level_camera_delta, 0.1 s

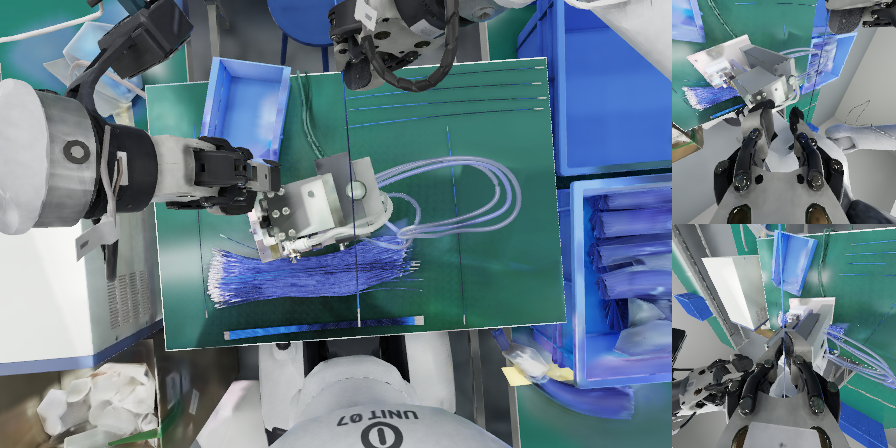R 6 380 155, -50 87 -4, 86 50 7, 2. L -68 359 40, 58 81 3, 81 -58 6, 18. Camera 750, 0 100 0, 100 0 0

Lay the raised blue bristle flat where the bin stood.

R522501500500500500498 L482497499501499499500
